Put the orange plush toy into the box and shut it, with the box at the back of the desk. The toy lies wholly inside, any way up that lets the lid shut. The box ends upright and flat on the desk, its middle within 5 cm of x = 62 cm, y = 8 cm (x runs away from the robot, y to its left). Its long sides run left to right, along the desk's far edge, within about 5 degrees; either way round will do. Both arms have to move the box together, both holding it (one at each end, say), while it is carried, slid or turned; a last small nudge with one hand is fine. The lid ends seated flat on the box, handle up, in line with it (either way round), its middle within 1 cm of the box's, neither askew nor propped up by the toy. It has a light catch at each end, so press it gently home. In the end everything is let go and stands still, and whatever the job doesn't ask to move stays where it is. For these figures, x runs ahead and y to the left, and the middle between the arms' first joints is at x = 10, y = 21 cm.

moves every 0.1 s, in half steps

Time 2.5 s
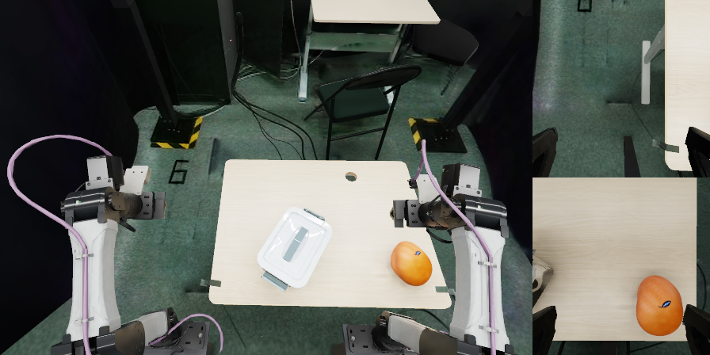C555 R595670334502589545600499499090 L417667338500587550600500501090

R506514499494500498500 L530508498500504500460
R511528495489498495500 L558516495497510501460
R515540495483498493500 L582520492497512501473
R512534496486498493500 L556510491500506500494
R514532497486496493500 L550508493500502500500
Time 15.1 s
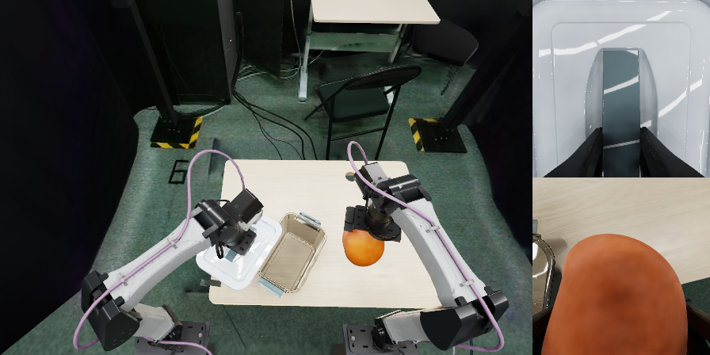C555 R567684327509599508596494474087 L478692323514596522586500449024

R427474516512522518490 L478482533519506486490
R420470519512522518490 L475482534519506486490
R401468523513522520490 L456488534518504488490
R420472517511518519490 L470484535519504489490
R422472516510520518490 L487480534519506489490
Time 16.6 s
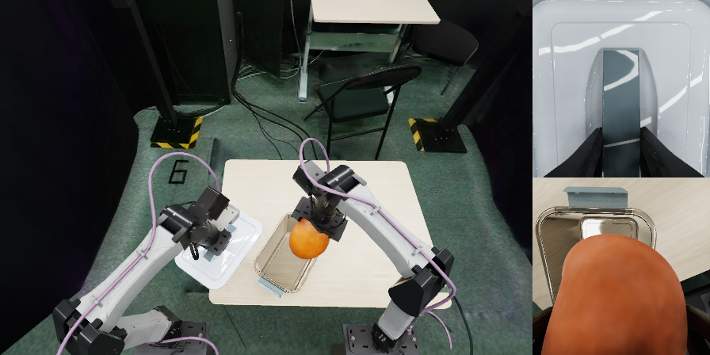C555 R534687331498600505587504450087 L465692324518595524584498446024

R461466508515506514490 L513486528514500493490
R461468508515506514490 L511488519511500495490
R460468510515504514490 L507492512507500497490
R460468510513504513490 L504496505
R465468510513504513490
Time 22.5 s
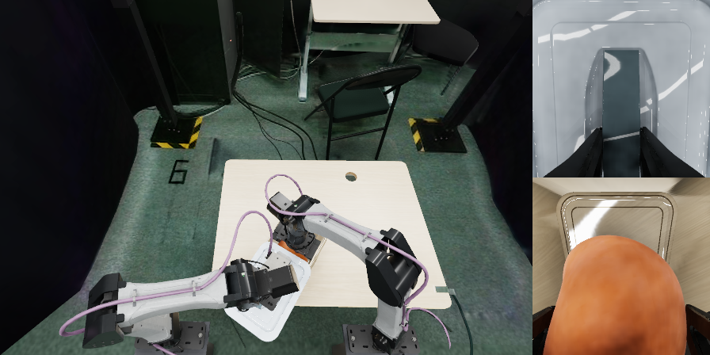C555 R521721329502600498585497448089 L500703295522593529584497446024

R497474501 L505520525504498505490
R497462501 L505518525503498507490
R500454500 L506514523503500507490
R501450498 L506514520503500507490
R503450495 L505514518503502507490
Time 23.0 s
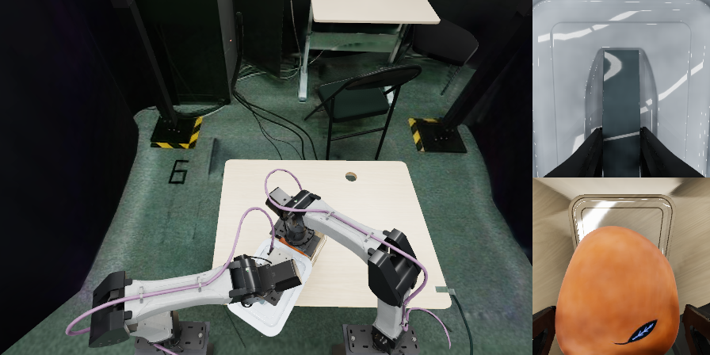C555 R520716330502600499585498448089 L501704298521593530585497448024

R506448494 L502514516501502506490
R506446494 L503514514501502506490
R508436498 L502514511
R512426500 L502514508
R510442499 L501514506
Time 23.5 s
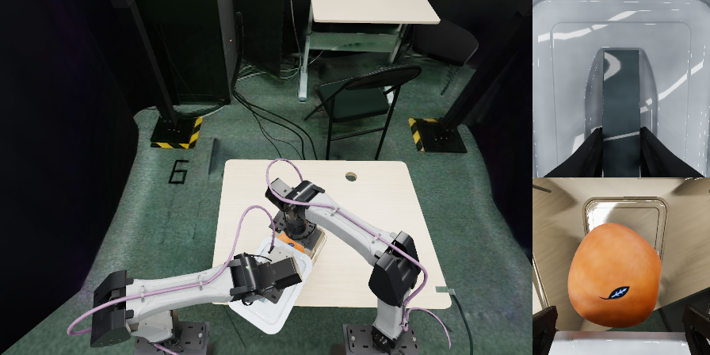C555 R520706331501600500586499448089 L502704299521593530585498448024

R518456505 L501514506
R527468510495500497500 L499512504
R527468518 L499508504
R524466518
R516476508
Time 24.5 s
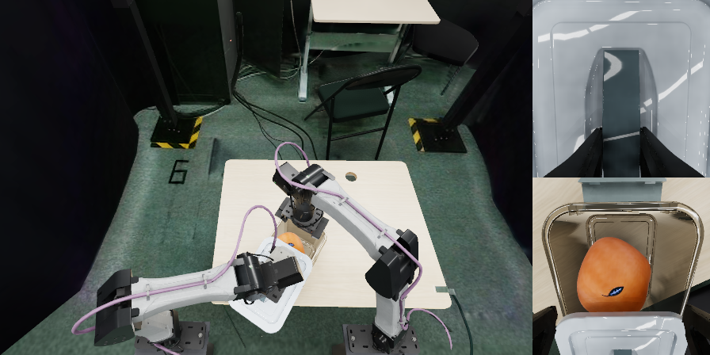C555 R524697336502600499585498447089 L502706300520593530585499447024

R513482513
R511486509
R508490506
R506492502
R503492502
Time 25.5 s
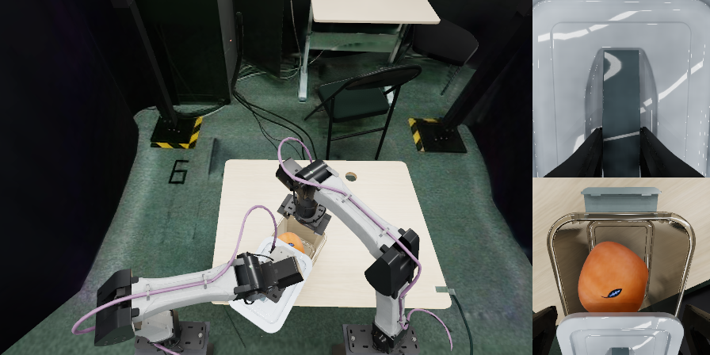C555 R526695338502600499585498448089 L502706300520593530585500447024

hold
R510498514502486508460
R520498528502472516460
R530498539503460521460 L501482503
R530496541502454526471 L503464507
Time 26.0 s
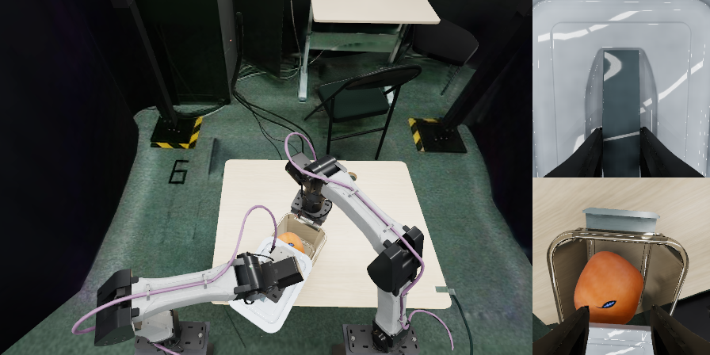C555 R531696343498600498590501456036 L502705300519593530585500447024

R524492537503448528480 L513456523
R517488535503444531493 L525456538
R514488533503444531500 L534474554
R510488535505446529500 L539490561
R500494526503456524500 L532498545498506503490
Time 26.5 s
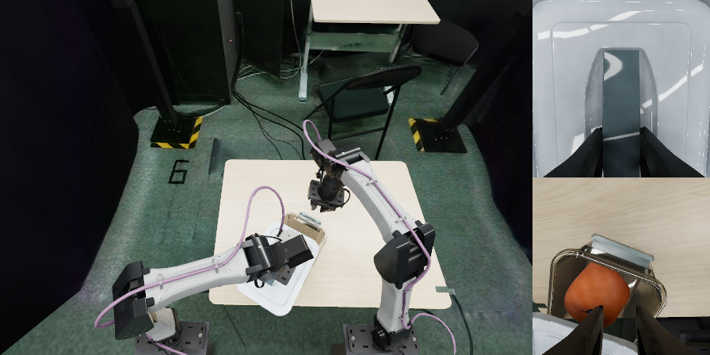C555 R538694351484599497597515482023 L508700311518593532586501450024

R500502519505456522500 L537496546497508501490
R500504514505456522500 L544492550497508498490
R497502512505464522500 L541490544498506496490
R498506513509464523500 L537500541498506496490
R494510513515460524500 L534508532497508498490
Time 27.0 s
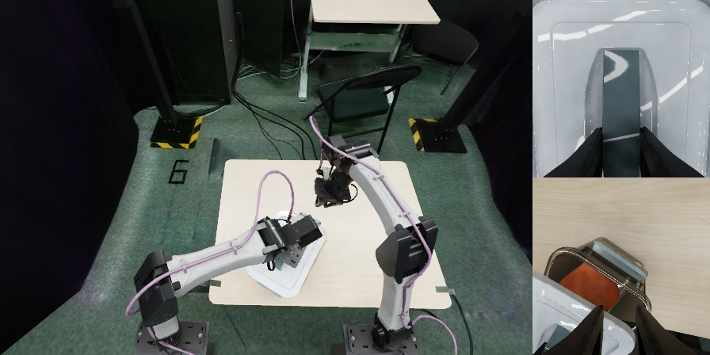C555 R541695354477597495597523501023 L513700320517593533586502449024

R492514512523456527500 L535514528495508497490
R492512512526454529500 L531522523496506495490
R491498513534454532500 L523520513497506493490
R488486518540454534500 L520514506497504493490
R489486517542454535500 L516508501499504494490
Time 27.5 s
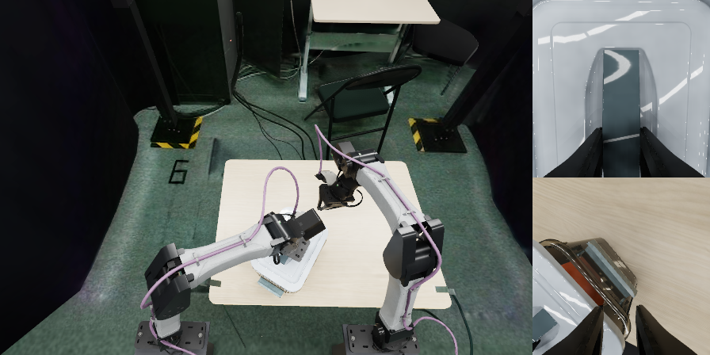C555 R543702355466594497590534529023 L517704325518593532586501448024

R488488518539454535500 L511510498
R488490518539454535500 L508508496
R488490518539452535500 L506508494
R487490513537454534500 L504508493
R485484512538456533500 L504508493
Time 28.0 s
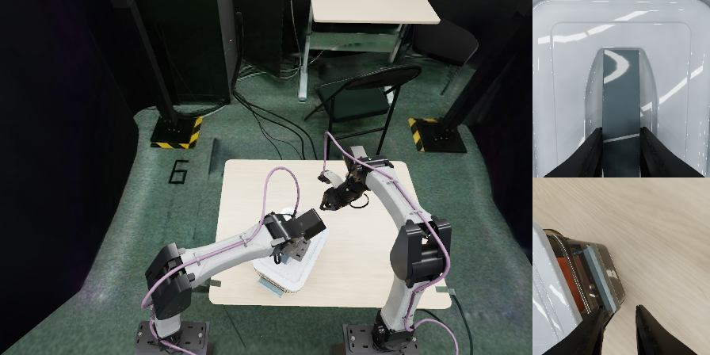C555 R545705358454589501576539552023 L518704326519593532585501448024

R483482508533464529500 L504508493
R484482506532464528500 L503504495
R486482507531464530500 L502504497
R487482506527468528500
R486486503522474524500
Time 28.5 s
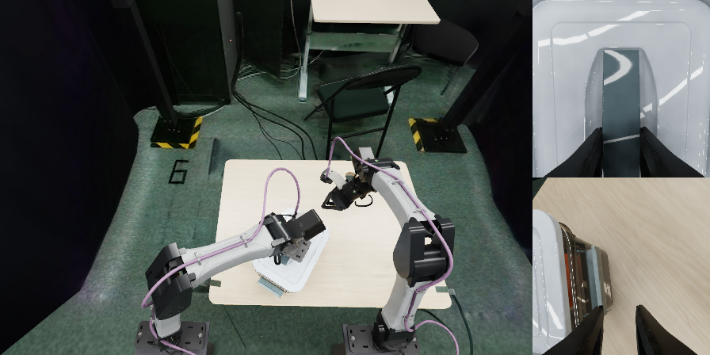C555 R546704360443582504558537573023 L518705325519593531585500447024

R482492498514482519500
R482494495509488515500
R482494495505492515500
R483494493501496513500
R484494495501496513500
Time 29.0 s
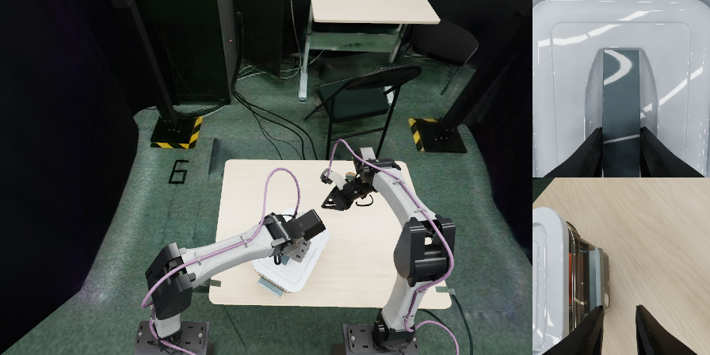C555 R546704360440580504552535578023 L518705325519593531585500447024

R484494495501498513500
R486494496501498510500
R491494499501498506500
R494490501
R497492501
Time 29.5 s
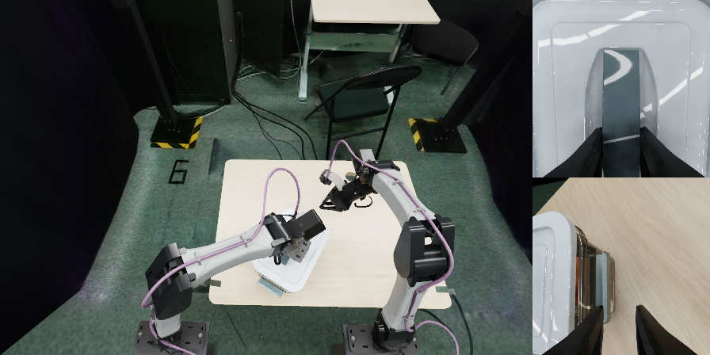C555 R544704360437577503550538578023 L518705325519593531585500447024

R499494502
R499494502
R499494502
R499496502
R502496501
R502496501
R502496501
R502496501
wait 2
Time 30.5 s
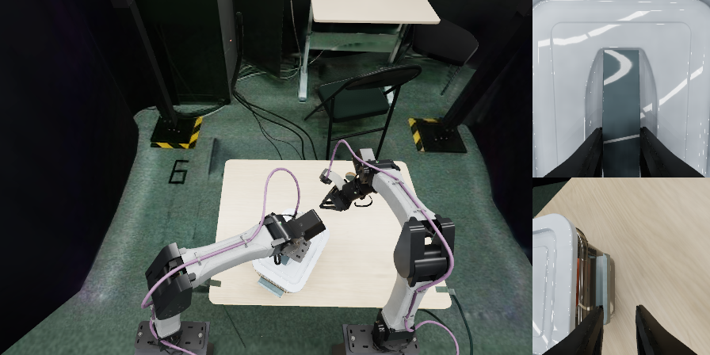C555 R544704360436577503550538578023 L518705325519593531585500447024

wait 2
L500506500
L499514502
L499518502
L501518503
L504508505
L501510503
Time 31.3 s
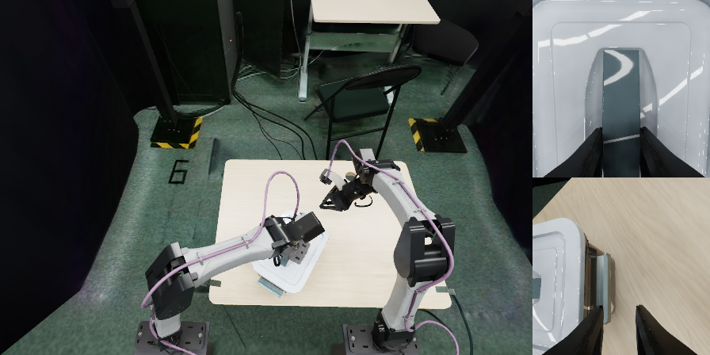C555 R544704360436577503550538578022 L518708325519593530585500447024

L501512503
L499514502
L499516502
L499514502
L499510502
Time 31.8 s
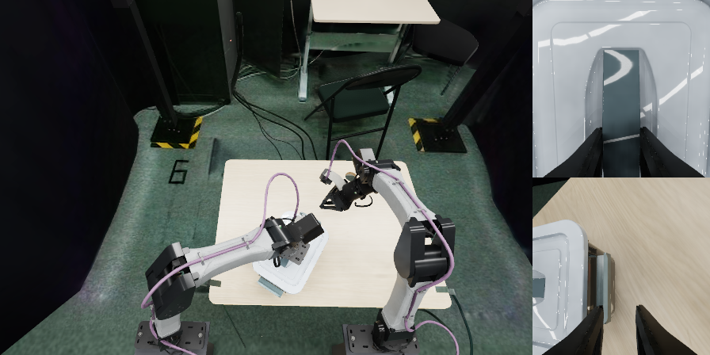C555 R544704360437577503550537578022 L518710325520593531585500447024

L499512502
L499510502
L499510502
L499510502
L499510502
L499510502
L499510502
L499510502
L499510502
L499510502
L499510502
L499510502
L499510502
L499510502
L499510502
L499502502
L500494500
L500496500499502502514
L500496500499500502513
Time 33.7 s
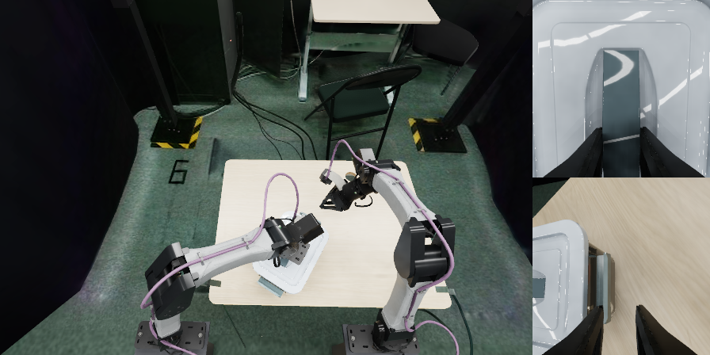C555 R544704360437577503550537578022 L518710325520593531585499447030

L500496500499500502512
L500496500
L500496500
L500496500
L498478499
L498460499
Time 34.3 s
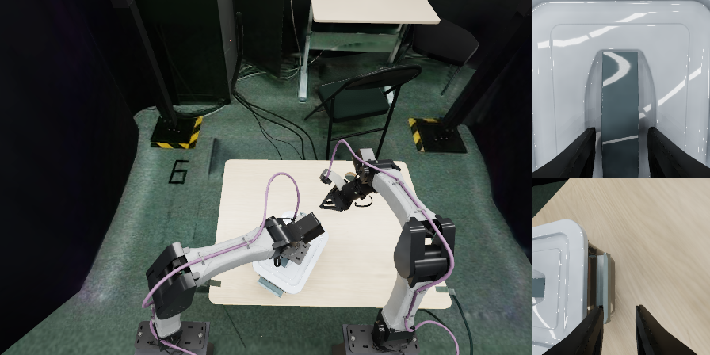C555 R544704360437577503550537578022 L518709325519593531585500447036

L496450492501506506500
L493448486503512509500
L483464472505522518500
L475474462508530527500
L473478454511536531500
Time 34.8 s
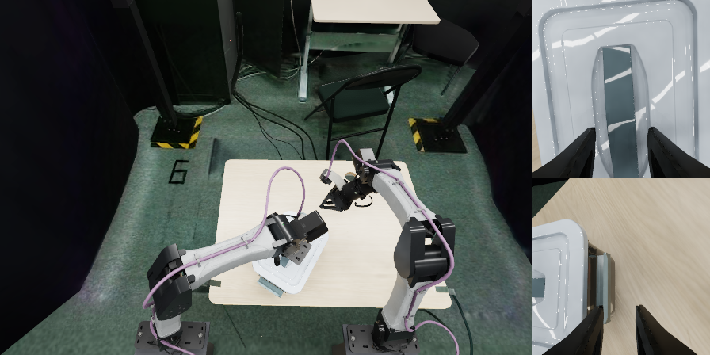C555 R544704360437577503550537578022 L517703322515594530579507439036

L474472452512540532500
L474468456515540532500
L470466459517540533500
L469466460517542533500
L467464459517542533500
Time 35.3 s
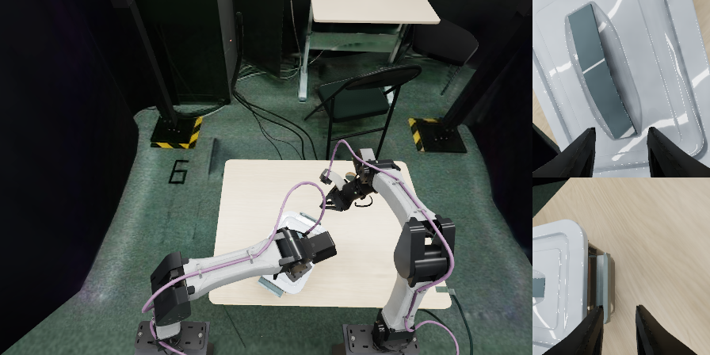C555 R544704360437577503550537578022 L514702313504594534557526422036

L466462461516542530500
L468460462516540530500
L468464462517540528492
L466468461519540529492
L465476462519542529495
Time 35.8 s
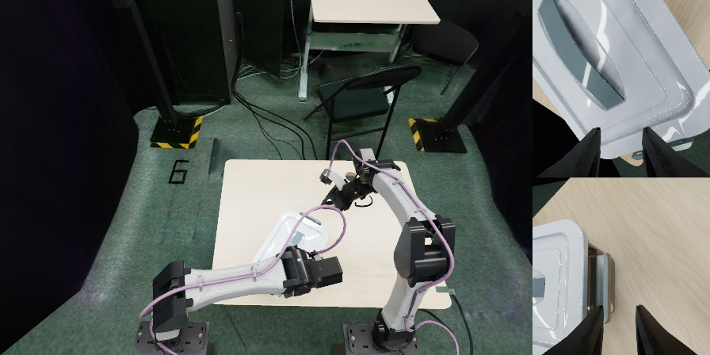C555 R544704360437577503550537578022 L512700306496591540532539414029

L460486462518542531500
L458492465520540532500
L463494466520540532500
L464492467519540529500
L464490467519540529500
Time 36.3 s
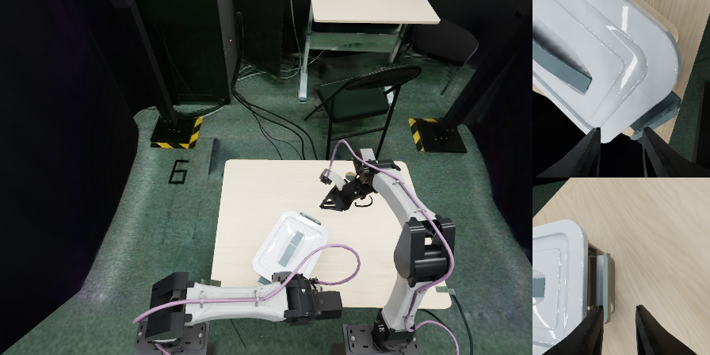C555 R544704360437577503550537578022 L508703297490585551496551414029

L465490470518538527500
L467488474517534525500
L470486480516528520500
L473484487514524519500
L473484490512520515500
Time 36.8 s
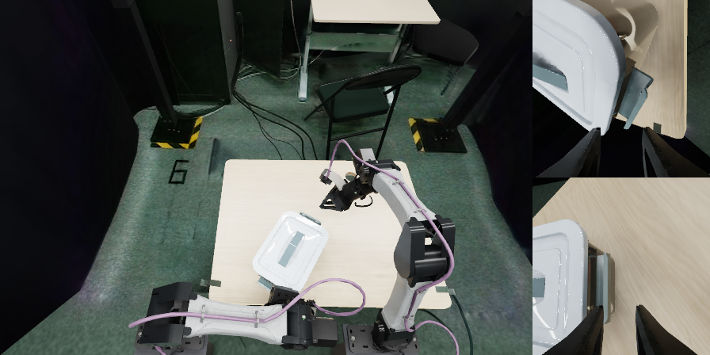C555 R544704360437577503550537578022 L505705291489580559472554421029

L475482491512520515500
L475484491510518514500
L477482495508514510500
L477482495509512508500
L477482495509512508500
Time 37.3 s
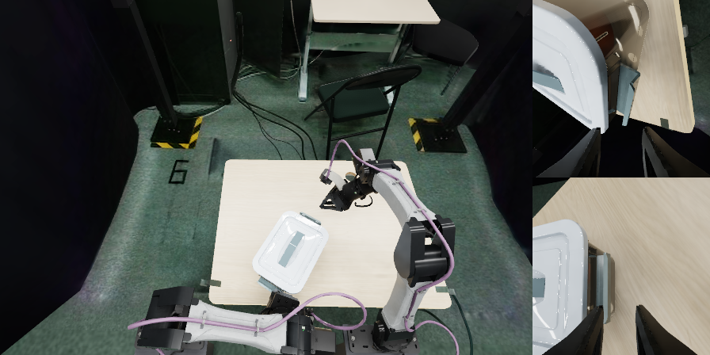C555 R544704360437577503550537578022 L504706289490577562461555426029

L479480496507510507500
L479480498507506504500
L482478502505504503500
L481478504
L482480502
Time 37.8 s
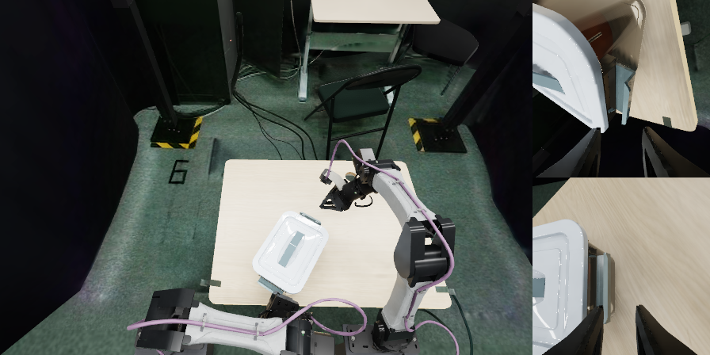C555 R544704360437577503550537578022 L504706288490576564458555428029

L482480502
L483482501
L487488501
L493496500
hold
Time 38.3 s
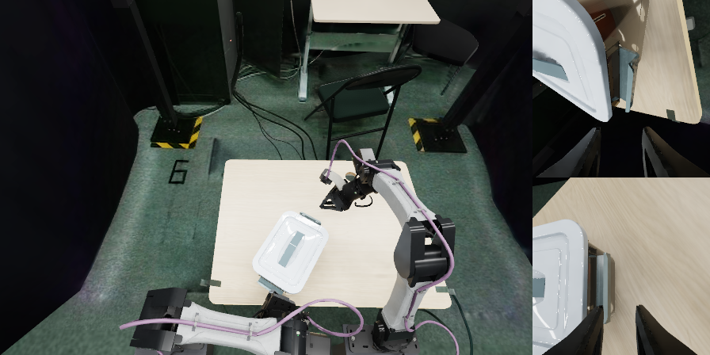C555 R544704360437577503550537578022 L501703288490575565457556429029

hold
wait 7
R491512489 L506514506
R484526477 L509524511
R479536467 L513534516
R473538468 L520538518
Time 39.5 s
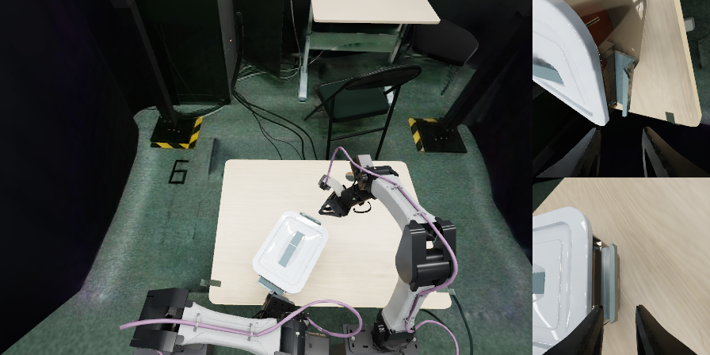C555 R543708355437577502549539578022 L502705289491575565456556429029

R474534478 L522540522
R479530488 L521540523
R484526495 L517538521
R488524497 L517534518
R491522499 L515532514
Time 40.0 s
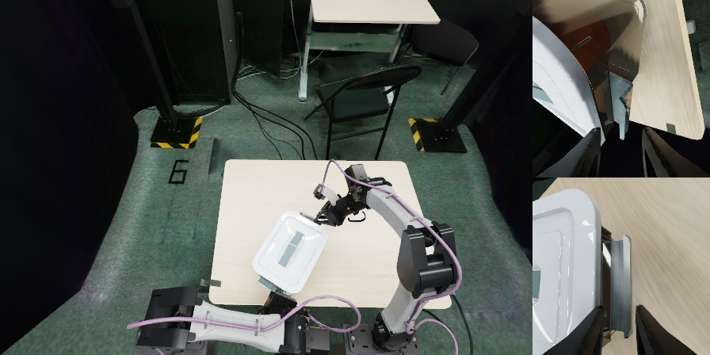C555 R540713351436577502549538578022 L503711291491575565457556429029

R494522501 L514528512
R495518504 L509524511
R497520505 L509524511
R498522503 L508526510
R497520501 L506522509
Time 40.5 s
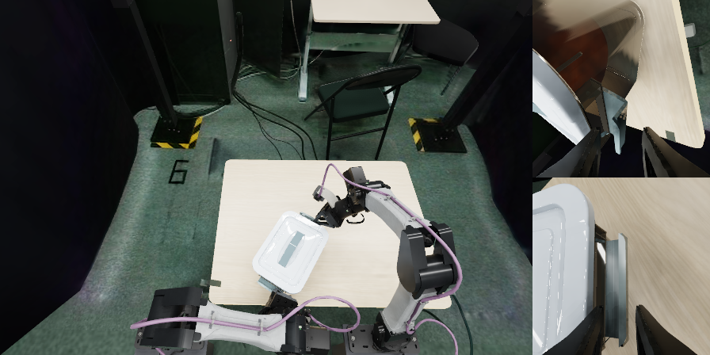C555 R539715351436577504549537579022 L504715292491576565457556429029

R497520501 L506520509
R499518502 L506518509
R497518501 L505516511
R498518499 L503514509
R498518499496500499495 L503512509501500503495
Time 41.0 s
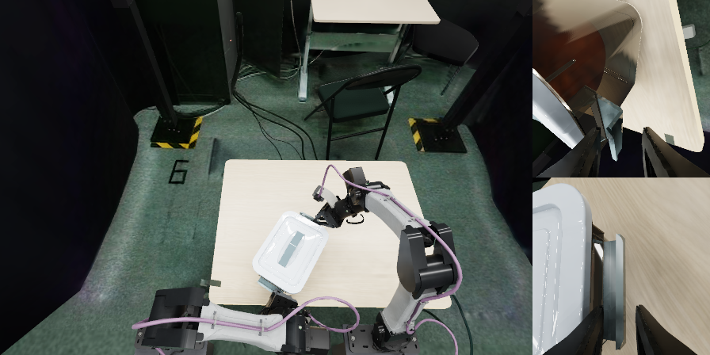C555 R539716352436577505549536579022 L504716292492576565457556429028

R499518497496500499495 L503510509501500503495
R499518497496500499494 L503510509501500503494
R499518497496502499494 L503510509501498503494
R498516499496500499494 L503508507501498503494
R498512499496500499495 L502504504500500500494
